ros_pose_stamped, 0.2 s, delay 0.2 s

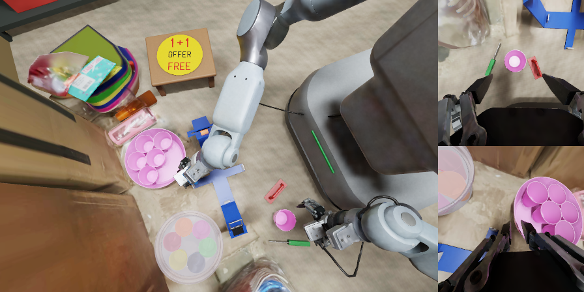R 533 -131 108, 54 -6 -84, 29 -92 25, 23. L 195 183 190, 26 -1 -97, -1 -100 1, 99. Camera 418 -16 937, -8 -19 -98, -92 39 0
right_pose: {position: {x: 0.5333, y: -0.1306, z: 0.1082}, orientation: {x: 0.942, y: 0.178, z: 0.273, w: 0.083}}
right_gripper: {position: 0.0230}
left_pose: {position: {x: 0.1946, y: 0.1833, z: 0.1902}, orientation: {x: 0.992, y: -0.003, z: 0.130, w: 0.004}}
left_gripper: {position: 0.0993}

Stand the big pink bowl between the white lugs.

right_pose: {position: {x: 0.5453, y: -0.1303, z: 0.0848}, orientation: {x: 0.942, y: 0.181, z: 0.273, w: 0.077}}
right_gripper: {position: 0.0237}
left_pose: {position: {x: 0.1946, y: 0.1832, z: 0.1902}, orientation: {x: 0.992, y: -0.002, z: 0.129, w: 0.004}}
left_gripper: {position: 0.0999}
